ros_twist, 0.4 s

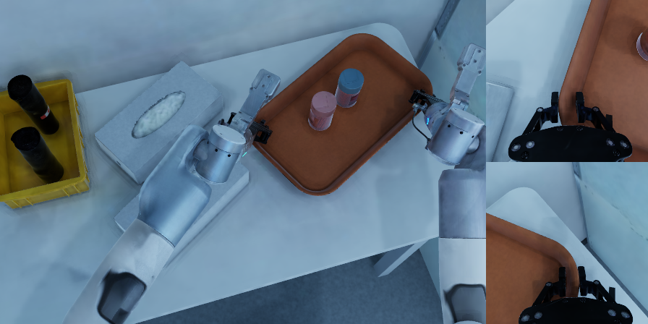R 573 -478 63, 66 -30 -69, -55 -82 -17, 16. L 603 -111 59, 56 -40 -73, -66 -75 -9, 21. Camera 97 38 1049, 39 -9 -92, -24 -97 0

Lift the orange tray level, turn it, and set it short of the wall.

right_twist: {linear: {x: -0.137, y: -0.013, z: 0.000}, angular: {x: 0.00, y: -0.01, z: -0.37}}
right_gripper: {position: 0.000}
left_twist: {linear: {x: -0.007, y: -0.037, z: 0.000}, angular: {x: -0.01, y: -0.01, z: -0.35}}
left_gripper: {position: 0.001}
